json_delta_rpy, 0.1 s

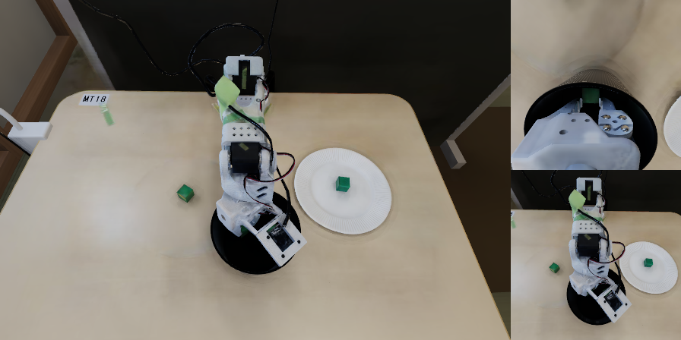R 278 1 44, 12 0 -99, -62 78 -8, 19. Camera 441 -11 456, -54 6 -84, 5 100 4

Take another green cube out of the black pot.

{"arm": {"position": {"x": 1.2, "y": -0.8, "z": 18.8}, "rotation": {"roll": 0.0, "pitch": -3.4, "yaw": 0.0}, "grip": 0.00}}
